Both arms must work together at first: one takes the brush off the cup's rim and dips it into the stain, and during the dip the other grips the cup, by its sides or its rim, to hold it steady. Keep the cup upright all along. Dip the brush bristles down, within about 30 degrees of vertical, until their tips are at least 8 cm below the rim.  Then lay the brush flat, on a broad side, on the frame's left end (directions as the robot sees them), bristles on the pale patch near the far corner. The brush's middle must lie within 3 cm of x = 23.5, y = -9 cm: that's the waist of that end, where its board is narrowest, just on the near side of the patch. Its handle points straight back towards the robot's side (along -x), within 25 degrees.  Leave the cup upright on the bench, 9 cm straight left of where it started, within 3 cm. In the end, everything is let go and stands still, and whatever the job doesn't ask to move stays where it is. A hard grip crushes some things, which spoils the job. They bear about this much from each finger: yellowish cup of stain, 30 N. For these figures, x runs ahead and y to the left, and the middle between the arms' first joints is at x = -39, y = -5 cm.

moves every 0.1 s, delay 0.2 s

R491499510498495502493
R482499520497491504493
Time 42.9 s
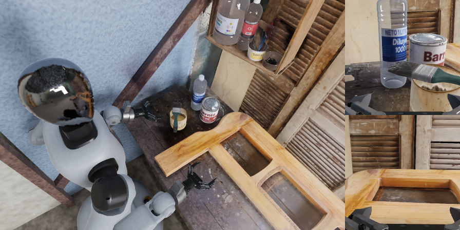C555 R540776370575525561563500422102e414754267 L483780463589530534536500407102e329750407

R477494528496488504487
R475494530495487504490e526501486
R480493525497489503493e526501488
R480494525496489503489
R477496527495487504491
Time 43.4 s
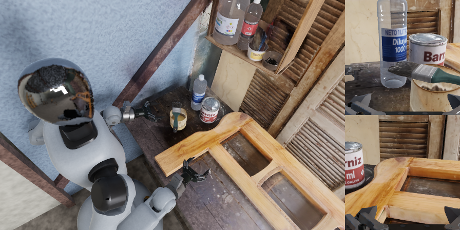C555 R530775381561535571576500435089e422755264 L483780463589530534536500407102e329750407

R481493525497489502493
R481494524496489502491
R477496527494488503492e541506498
R485493521497491501494e536503496
R485495520497491501492
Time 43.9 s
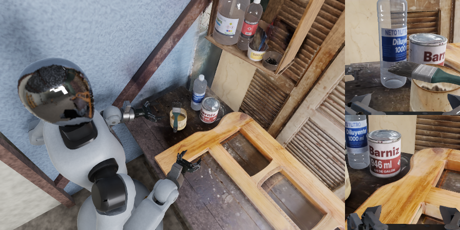C555 R519775393543546578587501451075e439756261 L483780463589530534536500407102e329750407

R480498523495490502493
R480497526494488500490
R480498524494488500493e594466497
R483499522494490500492e579469507
R486498520494490499494
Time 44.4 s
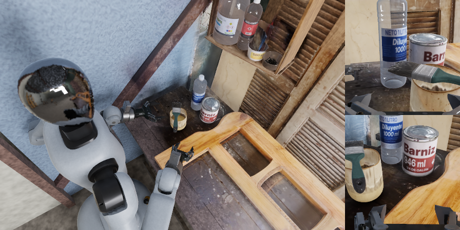C555 R509773405528553580594502466063e471749258 L483780463589530534536500407102e329750407

R487498519496491500493
R490498518496493500495
R490499516496494500494e542479520
R491498515497493499500
R492499514497494499495
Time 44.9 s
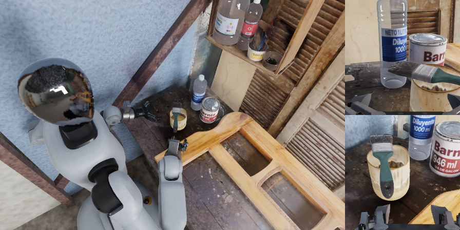C555 R502773414516559579598501479055e498738265 L483780463589530534536500407102e329750407

R492500514497495500500e528484521
R493498514498496499495
R496499512498497499500
R496500508e515488512
R498499507499498500500
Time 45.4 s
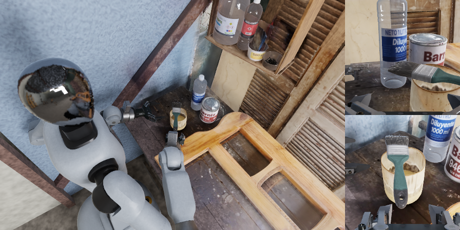C555 R498772420510563577599500487048e511732274 L483780463589530534536500407102e329750407

R498500506
R498500507499498500500
R497501507e515485511
R498499508e517481512
R500500506499498499500
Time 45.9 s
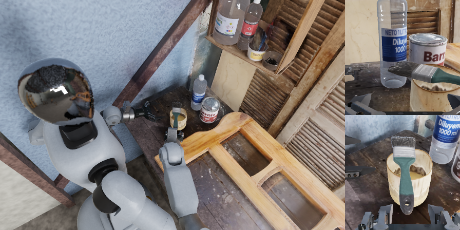C555 R497772424507564577599501490048e515729278 L483780463589530534536500407102e329750407

R500500504
hold
hold
hold
hold
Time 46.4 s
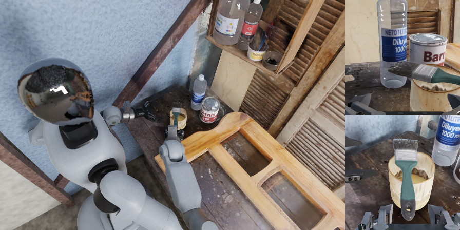C555 R497772425507564576600500491048e520725282 L483780463589530534536500407102e329750407

R499504506
R500508512
R501510514
R502510513e512489516
R501510512e514483516
R503509510
R502509509
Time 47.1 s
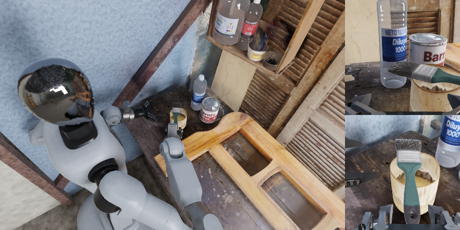C555 R497776431506564576600501492048e522724288 L483780463589530534536500407102e329750407

R502508508e508490511
R501505505e509484510
R502504503
R501505504
R501505505
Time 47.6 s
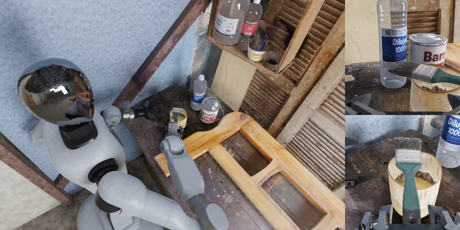C555 R498779434506565576600500492048e526720294 L483780463589530534536500407102e329750407

R501506504e506489509
R500506504e507486510
R502505503
R501502502500500499460
R501501500500500500460
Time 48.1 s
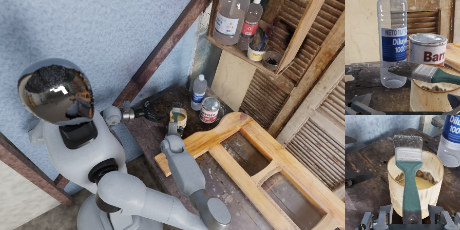C555 R498782437506565576600500492048e528717297 L483780463589530534536500407102e329750407

R501499500501500500462
R501499500501500500477
R501500500500500500477
R500500500500500500477
hold
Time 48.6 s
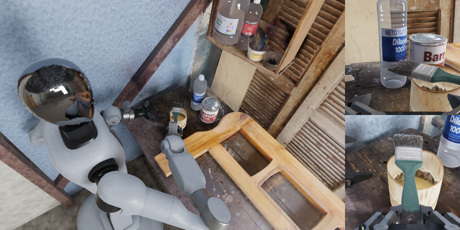C555 R498782437506564576600500492023e529715297 L483780463589530534536500407102e329750407

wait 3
R501488501500497495490
R501476501501494491490
R501464502502491488490 L501502497
R500463501501489486490e510463503 L502504495500499499500
R501475501501493491490e509466505 L502504496e498498507
R501478501500493490490 L502507493e498499508
R501476501500490486490 L504508490501499500500
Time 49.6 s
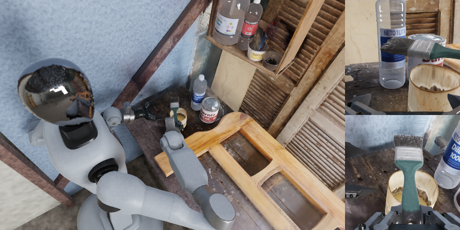C555 R499768437508561579598482505023e531705298 L483780461589529535537500407102e329750406

R502469504501488484490 L505510488501498499500
R503473503500489484490e504456508 L505510488
R504477503500489484490e503452511 L505510489500498499500e502502504
R503479504499488483490 L505509491e502502507
R504483503499489484490 L505509490500499499500
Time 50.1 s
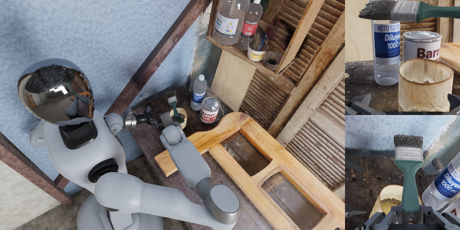C555 R500756439508559580588457522023e533689301 L485784456588527538539501408102e330751406

R504484504499490484490 L504508492
R505487503499490484490e495457512 L504508492
R504487503499489484490e493453513 L504506493500499499500e502502507
R506489502498489483490 L504506493e502502509
R506491503498489484490 L504507492500499499500
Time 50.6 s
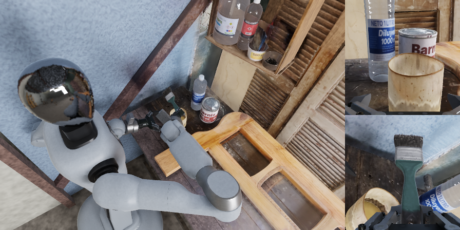C555 R502749441509558581566436538023e532671305 L487787452588525540541500409102e331753407

R504492503498489484490 L503506494
R505492503498490485490e489466513 L503506494e503502506
R503495502498494490490e490471512 L502503497e501501510
R505495501498494489490 L501502498
R503495501498491486490
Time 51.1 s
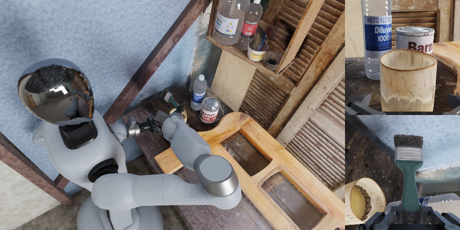C555 R503744442510558581541424550023e528656309 L489790449588524541542500409102e332754409

R503494501498490486490
R502495500497491486490
R503497500498495492490e490482507 Le500500508
R501498500e494490504 Le500500508
R502500500
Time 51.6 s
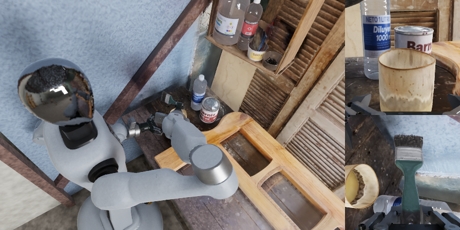C555 R503742442510559580516419557023e524647313 L489790449588525541542500409102e333754410

hold
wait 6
R501498502498497494490 L507501504
R500497503496493488490 L514503508
R500495506495490484490 L517504508
R500495507494490483490 L516505507
